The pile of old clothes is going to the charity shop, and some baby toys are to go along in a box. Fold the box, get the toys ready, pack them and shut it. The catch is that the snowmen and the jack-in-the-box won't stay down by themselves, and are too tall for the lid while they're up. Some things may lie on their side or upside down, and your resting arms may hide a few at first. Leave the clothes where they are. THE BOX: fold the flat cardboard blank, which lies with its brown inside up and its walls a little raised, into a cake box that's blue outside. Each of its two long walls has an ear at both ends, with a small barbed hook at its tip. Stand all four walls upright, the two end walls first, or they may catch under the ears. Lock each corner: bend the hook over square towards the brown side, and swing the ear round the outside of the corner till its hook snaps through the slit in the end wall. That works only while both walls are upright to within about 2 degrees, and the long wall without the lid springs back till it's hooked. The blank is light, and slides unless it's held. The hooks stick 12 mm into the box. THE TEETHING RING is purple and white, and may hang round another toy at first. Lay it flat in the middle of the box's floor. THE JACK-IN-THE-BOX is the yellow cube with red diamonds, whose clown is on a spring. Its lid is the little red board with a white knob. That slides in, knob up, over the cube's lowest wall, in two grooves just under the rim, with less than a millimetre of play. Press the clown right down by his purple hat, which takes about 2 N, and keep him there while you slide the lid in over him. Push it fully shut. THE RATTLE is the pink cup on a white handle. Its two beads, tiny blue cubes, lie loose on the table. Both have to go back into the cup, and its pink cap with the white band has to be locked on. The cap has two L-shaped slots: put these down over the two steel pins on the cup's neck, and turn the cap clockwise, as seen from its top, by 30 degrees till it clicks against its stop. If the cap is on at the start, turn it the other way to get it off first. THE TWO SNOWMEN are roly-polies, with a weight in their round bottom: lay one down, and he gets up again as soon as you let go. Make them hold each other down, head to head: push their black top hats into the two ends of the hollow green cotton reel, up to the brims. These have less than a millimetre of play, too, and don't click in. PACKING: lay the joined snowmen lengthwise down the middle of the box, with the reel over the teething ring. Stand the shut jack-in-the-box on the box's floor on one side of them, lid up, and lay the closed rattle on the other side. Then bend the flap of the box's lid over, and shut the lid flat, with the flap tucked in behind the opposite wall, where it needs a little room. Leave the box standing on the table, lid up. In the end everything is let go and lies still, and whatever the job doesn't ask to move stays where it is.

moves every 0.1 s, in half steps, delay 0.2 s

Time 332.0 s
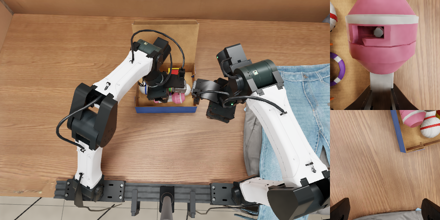C571 R532672309477597509528497596064 L498706328527594478499478403016

L482502527505504514490
L485500523507504510490
L489496521506504506490
L491492519506502502490
L495492518506502500490
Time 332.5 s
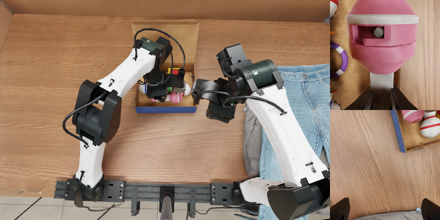C571 R532672309477597509528497596064 L496708329519595477500477403016

L495492516506502500490
L495492516506502500490
L497492514
L497494510
L498498504
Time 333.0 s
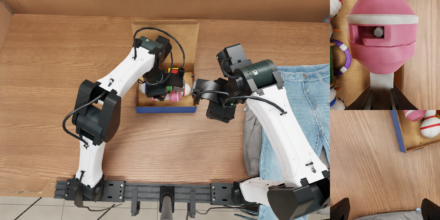C571 R532672309477597509528497596064 L495707331519596479500478402016

hold
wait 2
L500524500
L500548504
L498568498
L491576487492502505490
